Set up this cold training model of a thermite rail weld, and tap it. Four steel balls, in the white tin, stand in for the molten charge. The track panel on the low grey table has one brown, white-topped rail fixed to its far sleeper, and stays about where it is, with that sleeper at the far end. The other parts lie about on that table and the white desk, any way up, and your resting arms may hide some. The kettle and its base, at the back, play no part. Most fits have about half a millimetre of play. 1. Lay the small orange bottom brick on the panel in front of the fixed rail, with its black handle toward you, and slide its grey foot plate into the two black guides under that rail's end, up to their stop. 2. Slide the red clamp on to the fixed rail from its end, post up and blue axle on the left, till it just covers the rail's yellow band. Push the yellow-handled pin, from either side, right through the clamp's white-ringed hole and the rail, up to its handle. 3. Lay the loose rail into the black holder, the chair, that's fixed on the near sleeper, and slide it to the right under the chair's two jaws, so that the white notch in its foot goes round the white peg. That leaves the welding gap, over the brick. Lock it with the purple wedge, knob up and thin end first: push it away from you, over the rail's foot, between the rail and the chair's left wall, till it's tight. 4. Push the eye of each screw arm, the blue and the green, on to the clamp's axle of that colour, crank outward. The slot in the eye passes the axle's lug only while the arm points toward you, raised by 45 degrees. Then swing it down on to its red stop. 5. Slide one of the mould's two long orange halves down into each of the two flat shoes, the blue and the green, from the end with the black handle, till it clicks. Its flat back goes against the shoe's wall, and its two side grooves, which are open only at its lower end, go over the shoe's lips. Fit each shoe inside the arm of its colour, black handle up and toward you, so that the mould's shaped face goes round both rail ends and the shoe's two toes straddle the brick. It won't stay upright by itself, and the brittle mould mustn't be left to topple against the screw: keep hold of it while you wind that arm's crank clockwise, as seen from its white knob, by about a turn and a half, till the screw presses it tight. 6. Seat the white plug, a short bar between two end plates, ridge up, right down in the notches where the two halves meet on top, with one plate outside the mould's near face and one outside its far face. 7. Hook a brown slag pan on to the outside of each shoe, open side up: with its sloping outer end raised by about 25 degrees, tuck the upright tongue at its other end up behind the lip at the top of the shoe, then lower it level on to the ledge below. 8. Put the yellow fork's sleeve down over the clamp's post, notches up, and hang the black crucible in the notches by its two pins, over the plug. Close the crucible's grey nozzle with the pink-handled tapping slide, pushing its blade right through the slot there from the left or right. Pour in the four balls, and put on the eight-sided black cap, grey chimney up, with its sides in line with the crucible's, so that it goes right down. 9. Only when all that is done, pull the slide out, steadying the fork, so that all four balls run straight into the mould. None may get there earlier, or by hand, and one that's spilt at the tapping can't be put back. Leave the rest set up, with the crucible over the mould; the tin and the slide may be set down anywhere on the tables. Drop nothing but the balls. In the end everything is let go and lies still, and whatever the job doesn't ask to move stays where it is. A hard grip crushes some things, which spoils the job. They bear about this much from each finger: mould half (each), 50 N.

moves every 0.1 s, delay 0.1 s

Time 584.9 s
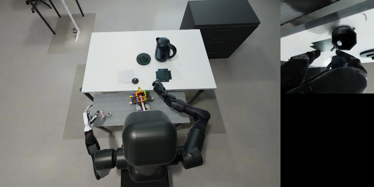C567 R535757374528569567408499539029e599723300 L407735319569497572434458562052e426761215

R502507501499502502500
R502506502499501503500
R503506502499501503500
R502505502
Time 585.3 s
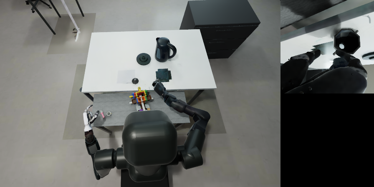C567 R536759374527570566409498541029e599724299 L407735319569497572434458562052e426761215

R500503501
hold
hold
hold
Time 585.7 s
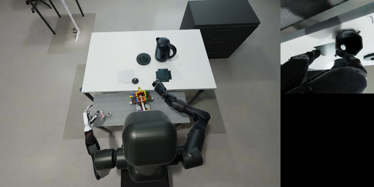C567 R537760375528571565409498541029e599724299 L407735319569497572434458562052e426761215

hold
hold
hold
hold
hold
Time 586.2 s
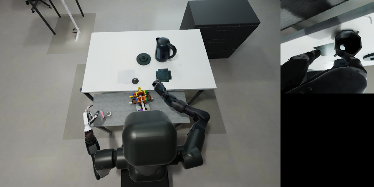C567 R537760375527571565409497541029e599725299 L407735319569497572434458562052e426761215

hold
R495503505
R490507511
R488510514
R488509514
R494510513
